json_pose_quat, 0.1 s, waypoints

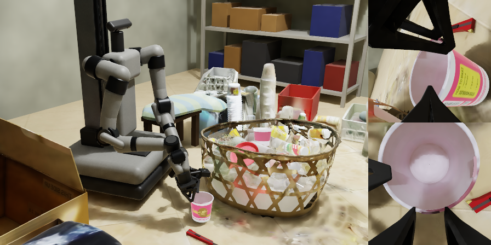R 424 -240 109, 19 14 -97, 61 -79 0, 33. L 432 -172 108, 62 -73 -29, -54 -13 -83, 0. Camera 907 -1659 996, -32 88 -34, 94 34 0
{"right": {"position": [0.424, -0.240, 0.109], "rotation": [0.038, -0.940, -0.320, -0.115], "gripper": 0.033}, "left": {"position": [0.432, -0.172, 0.108], "rotation": [0.058, -0.462, 0.658, -0.592], "gripper": 0.000}}

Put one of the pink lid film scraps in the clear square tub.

{"right": {"position": [0.424, -0.241, 0.108], "rotation": [0.039, -0.940, -0.319, -0.115], "gripper": 0.019}, "left": {"position": [0.432, -0.171, 0.107]}}
